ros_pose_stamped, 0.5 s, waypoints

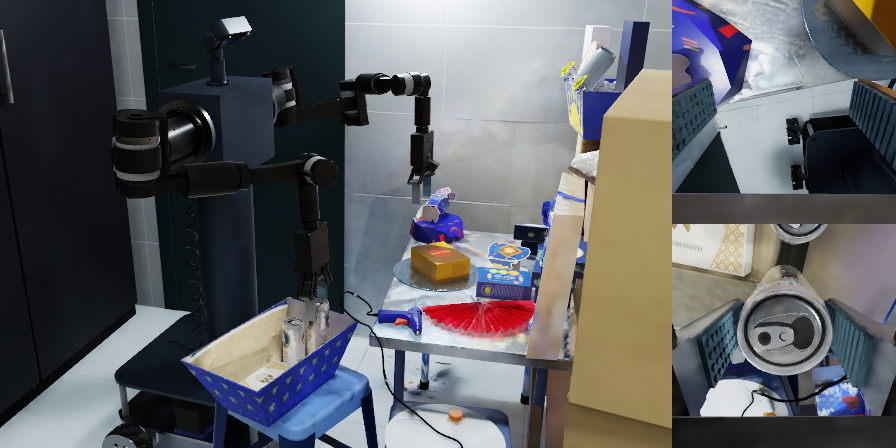R 392 -289 60, 8 -2 -100, 7 100 -2, 52. L 494 312 160, 4 -4 -100, -10 -99 4, 84. Camera 942 -1678 822, -32 88 -34, 94 34 0
right_pose: {position: {x: 0.3919, y: -0.2888, z: 0.0599}, orientation: {x: 0.032, y: 0.999, z: -0.009, w: 0.041}}
right_gripper: {position: 0.0525}
left_pose: {position: {x: 0.4938, y: 0.3116, z: 0.1595}, orientation: {x: 0.998, y: -0.049, z: 0.021, w: 0.019}}
left_gripper: {position: 0.0837}

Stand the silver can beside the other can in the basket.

right_pose: {position: {x: 0.3770, y: -0.2891, z: 0.0120}, orientation: {x: 0.027, y: 0.999, z: -0.007, w: 0.040}}
right_gripper: {position: 0.0507}
left_pose: {position: {x: 0.4937, y: 0.3115, z: 0.1594}, orientation: {x: 0.998, y: -0.048, z: 0.020, w: 0.018}}
left_gripper: {position: 0.0844}
